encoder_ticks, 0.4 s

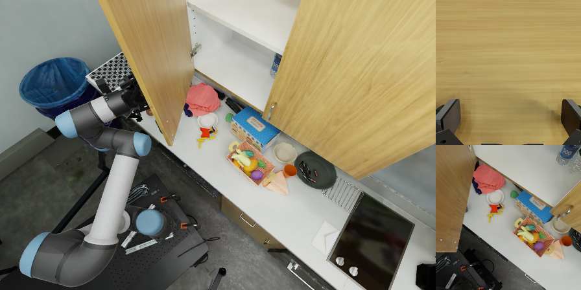R joints -152 -114 100 -167 -135 -90, 360 142 758, 95 -30 0, 0 -1 100, 85. Camera 123 -327 1272, 35 29 -89, 64 -77 0
318,755,3190,150,510,1026,85

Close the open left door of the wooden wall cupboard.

224,748,3197,154,601,1026,85
